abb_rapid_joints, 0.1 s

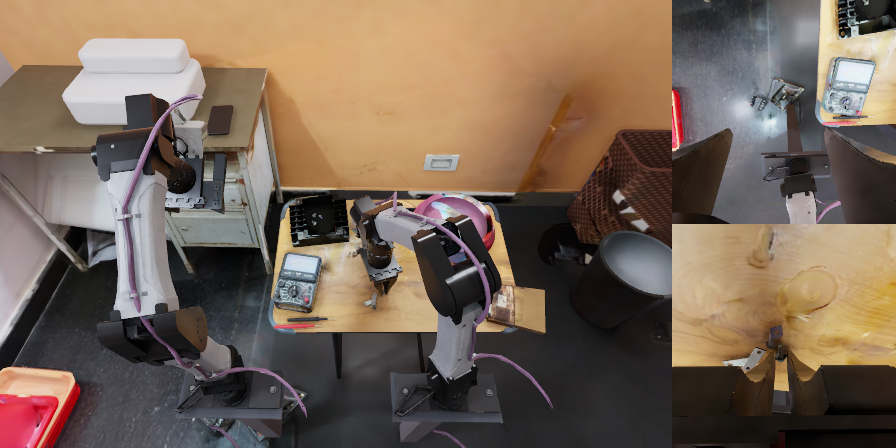R joints 26 105 64 -50 0 9, 239 -104 14, -3 -1 -100, 31 -95 0, 11. L joints 10 85 111 -88 6 11, 273 269 312, 48 -1 -88, -3 -100 -1, 87. Camera -178 -24 905, 57 4 -82, 2 -100 -3
T_ROB_R: MoveAbsJ [26.4,105.0,63.8,-50.3,-0.2,8.7], vmax, fine, tool0;
T_ROB_R: g_MoveTo 10.8;
T_ROB_L: MoveAbsJ [10.1,85.0,111.1,-87.8,5.7,10.7], vmax, fine, tool0;
T_ROB_L: g_MoveTo 87.0;

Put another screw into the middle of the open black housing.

T_ROB_R: MoveAbsJ [26.4,104.5,64.0,-50.2,-0.1,8.8], vmax, fine, tool0;
T_ROB_R: g_MoveTo 0.0;
